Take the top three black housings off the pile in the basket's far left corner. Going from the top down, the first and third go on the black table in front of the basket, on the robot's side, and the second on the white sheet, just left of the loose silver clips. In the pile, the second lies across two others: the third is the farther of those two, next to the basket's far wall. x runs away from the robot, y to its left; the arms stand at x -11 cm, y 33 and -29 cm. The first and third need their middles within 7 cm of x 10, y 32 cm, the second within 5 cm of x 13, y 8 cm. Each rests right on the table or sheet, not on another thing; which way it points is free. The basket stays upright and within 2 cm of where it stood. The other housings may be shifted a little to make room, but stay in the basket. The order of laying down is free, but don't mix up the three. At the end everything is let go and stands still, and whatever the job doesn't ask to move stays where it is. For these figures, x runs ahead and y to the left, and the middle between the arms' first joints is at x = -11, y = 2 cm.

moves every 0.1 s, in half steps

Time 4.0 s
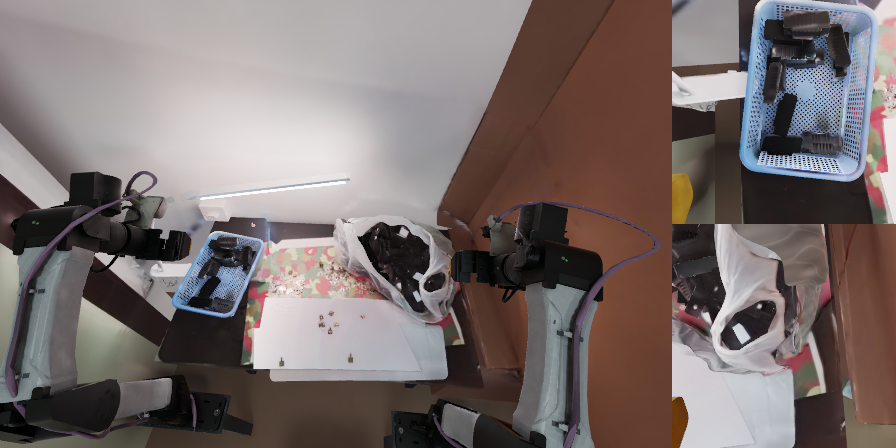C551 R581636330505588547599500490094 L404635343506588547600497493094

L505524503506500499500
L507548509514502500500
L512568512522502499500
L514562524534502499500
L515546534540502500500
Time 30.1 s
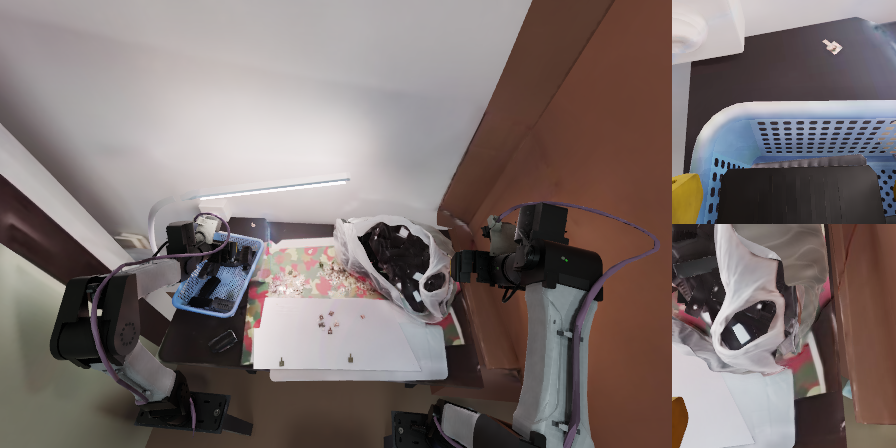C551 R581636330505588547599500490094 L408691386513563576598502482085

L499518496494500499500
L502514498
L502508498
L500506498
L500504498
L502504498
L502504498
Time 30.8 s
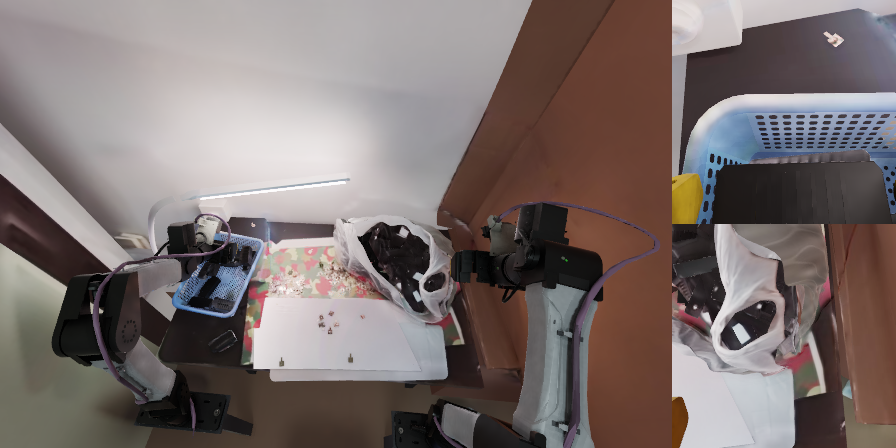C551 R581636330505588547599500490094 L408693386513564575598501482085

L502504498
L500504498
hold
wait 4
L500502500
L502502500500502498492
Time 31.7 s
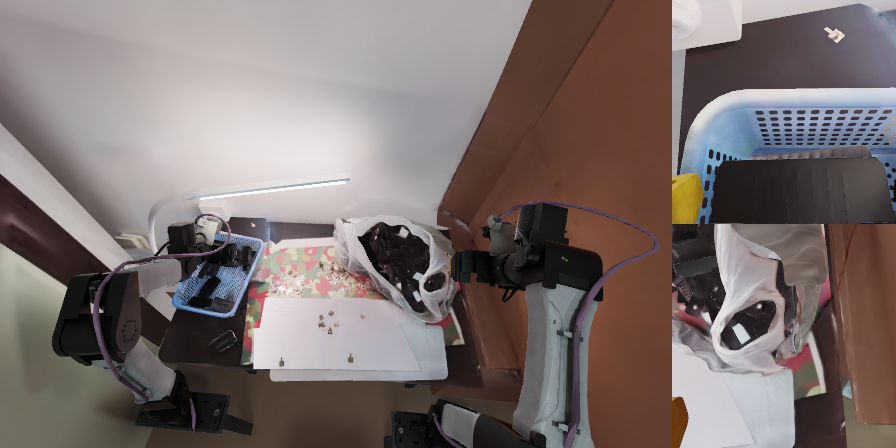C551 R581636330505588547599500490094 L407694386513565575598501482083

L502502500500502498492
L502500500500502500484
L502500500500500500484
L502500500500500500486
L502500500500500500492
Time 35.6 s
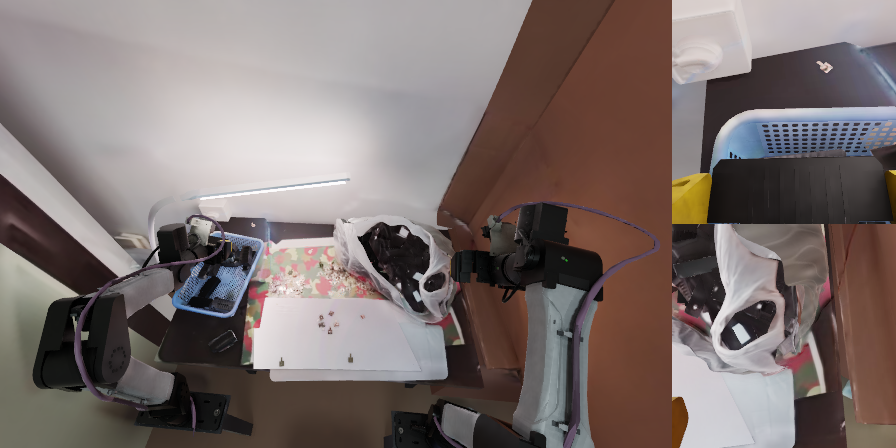C551 R581636330505588547599500490094 L408682380514556582598503481074

L529482419501508490490
L542488421497510490490
L554498422493512491490
L564502420489512491490
L570504422487512494490
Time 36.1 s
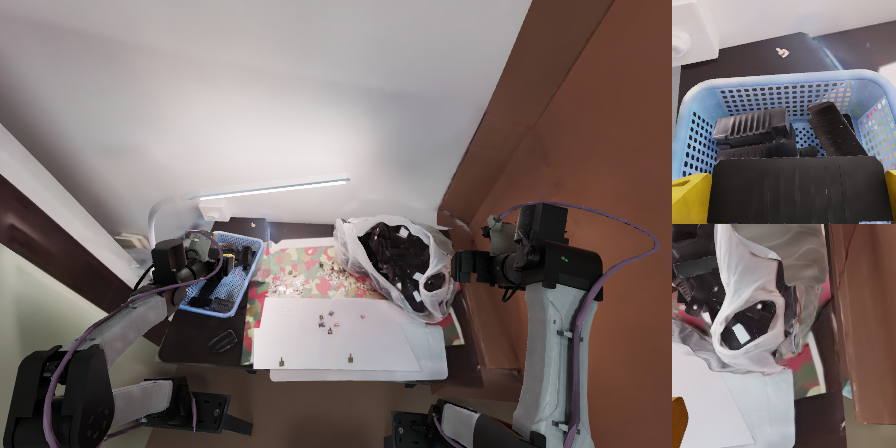C551 R581636330505588547599500490094 L416678365520555581597501475074

L568506426483510496490
L567510428482508499490
L543514448482504499490
L541520446482502501490
L547522445482500502490
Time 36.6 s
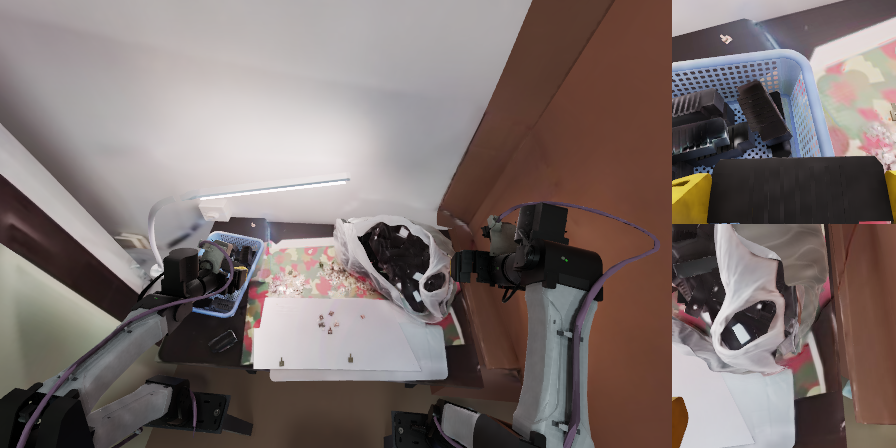C551 R581636330505588547599500490094 L429677355527560576594500466074

L562518437484502502490
L544514451488500500490
L536518457488496502490
L543524458490494501490
L560524451492496503490
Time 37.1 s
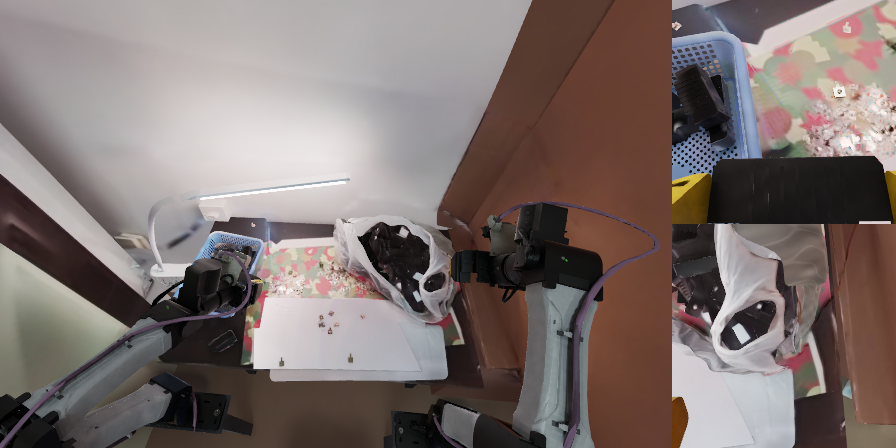C551 R581636330505588547599500490094 L443678345531563571592500460074

L541518462494494501490
L534514469496490501490
L540516470498488500490
L558520464498492502490
L541520474496492503490
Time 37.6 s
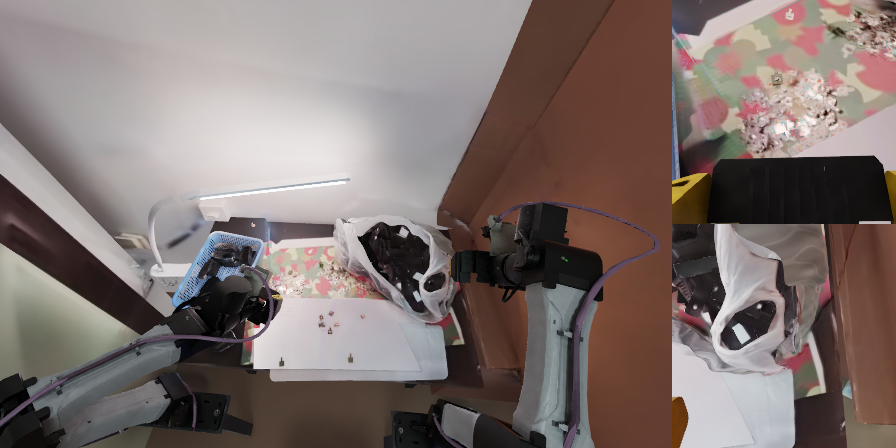C551 R581636330505588547599500490094 L456681336533565568590501456074

L536518481498488502490
L546510481502488500490
L565510473504492499490
L552498485505492495490
L548500495507488493490
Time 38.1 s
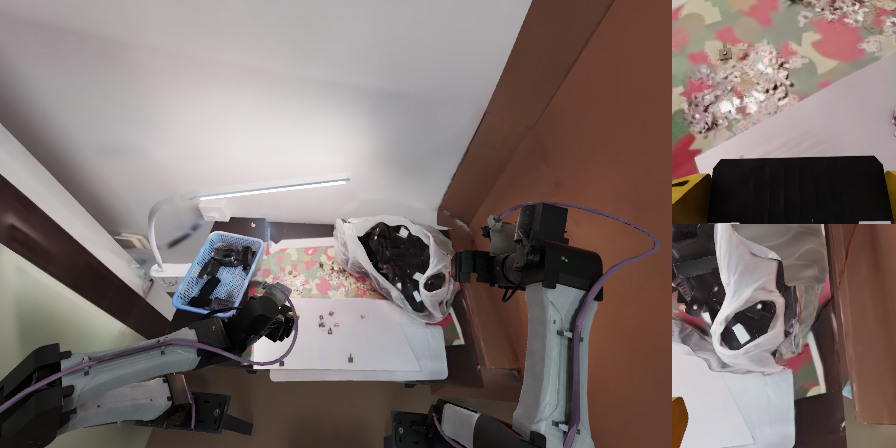C551 R581636330505588547599500490094 L466687329531568566589504454074

L550512495509488491490
L557526490507490493490
L544538494505492493490
L521538507507490491490
L506536513507490491490
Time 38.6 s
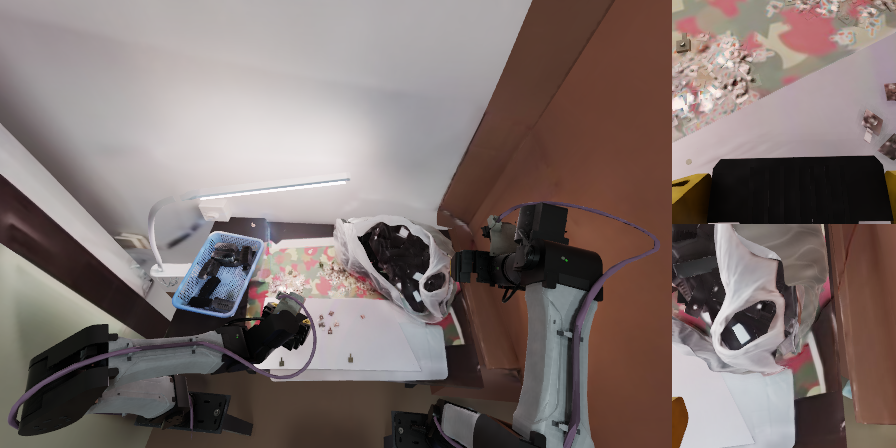C551 R581636330505588547599500490094 L474695327531567567589504455074

L499538508505492493490
L499532508505492495490
L501524508505494495490
L499520508503494495490
L499520506504494497490
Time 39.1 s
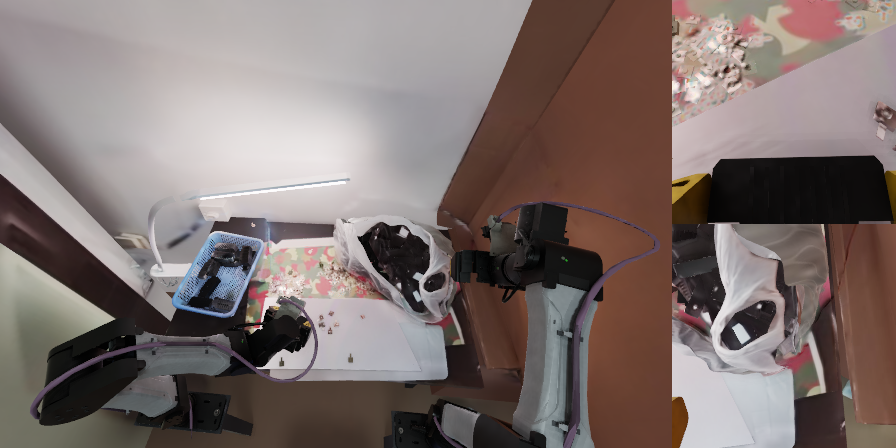C551 R581636330505588547599500490094 L474701327531566568590502456074

L497520505502494498490
L494522503502494500490
L492524503
L492520503
L492514503
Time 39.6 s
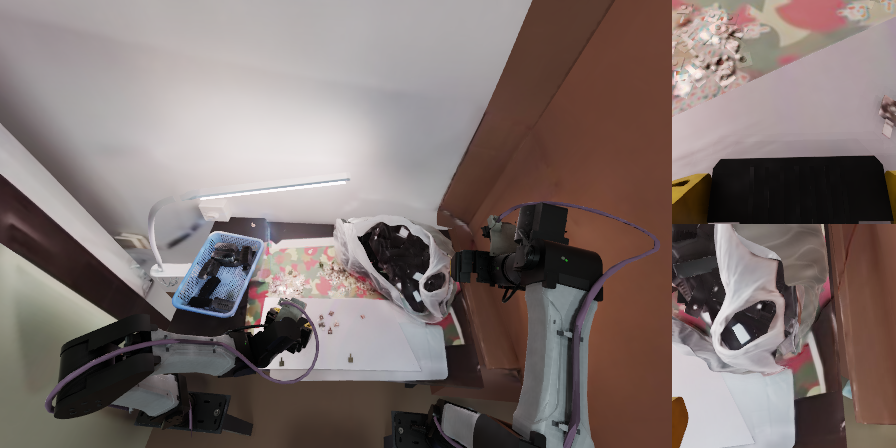C551 R581636330505588547599500490094 L474704328532566569590502457074

L492508503
L492506503
L490508501
L490508501
L490508499
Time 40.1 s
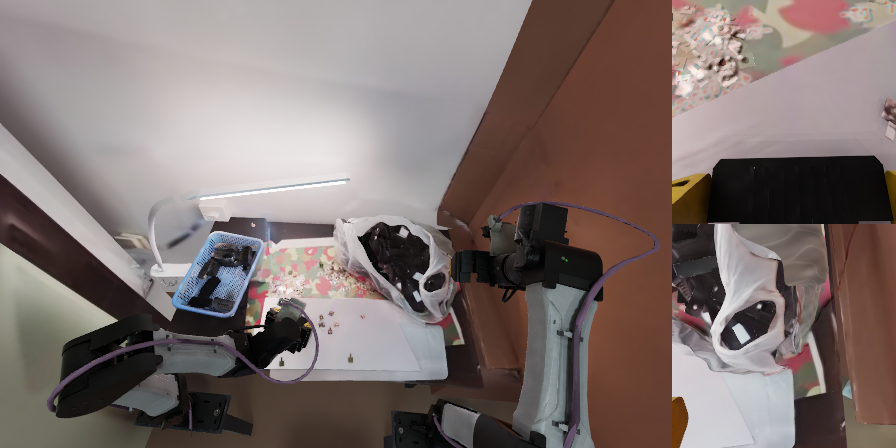C551 R581636330505588547599500490094 L474704328531565569591502458074

L494506499
L496504501
L500502500
hold
L502498500500502500517
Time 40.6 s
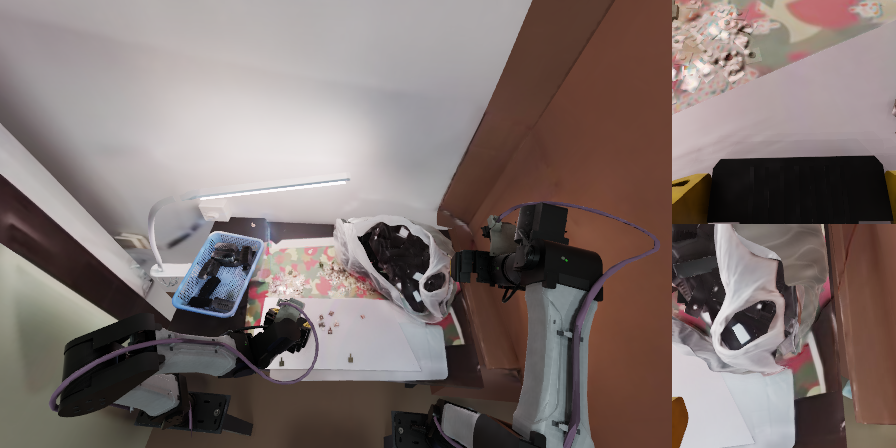C551 R581636330505588547599500490094 L473705328530565570591503459076

L502500498500502500517
L502500498500502500513
hold
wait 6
L500482500
L500462500
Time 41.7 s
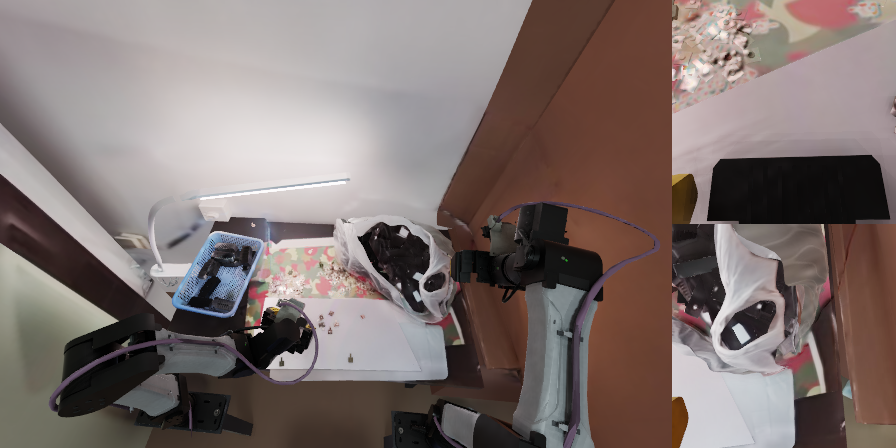C551 R581636330505588547599500490094 L473704328530565570591503459090

L500420500
L504382501
L474374516502498498500
L435392523500494500500
L400444524497492506500
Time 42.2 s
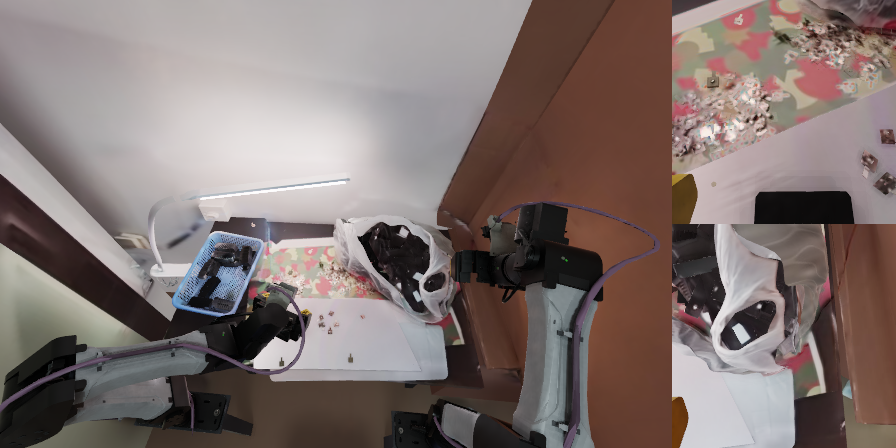C551 R581636330505588547599500490094 L470682331533559573592498461090

L396478525495492509500
L406496521495498509500
L433510509495502509500
L437504513497502506500
L438498517498502502500
